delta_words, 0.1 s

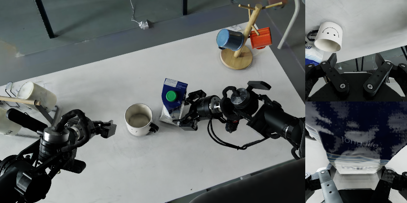R 90 923 418, -65 73 21, 30 0 95, 71. L -168 805 344, 17 80 58, -96 0 28, 88. Camera 963, 0 89 45, 100 0 0

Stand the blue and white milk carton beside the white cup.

R down 5 near 2 tipaway 0 close 41 L right 0 tipaway 0 open 1
